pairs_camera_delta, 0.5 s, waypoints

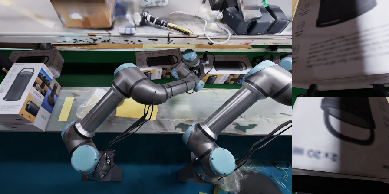R 779 -214 1171, -48 9 87, 1 -99 11, 88. L 415 -221 1181, 51 11 86, -1 99 -12, 87. Camera 953, 0 -52 -86

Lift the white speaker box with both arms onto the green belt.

R: position x=+20 y=-3 z=-3 rotation rx=+0.1 ry=-0.2 rz=+0.0 | L: position x=-21 y=-2 z=-4 rotation rx=+0.0 ry=+0.4 rz=+0.1 grip=+1
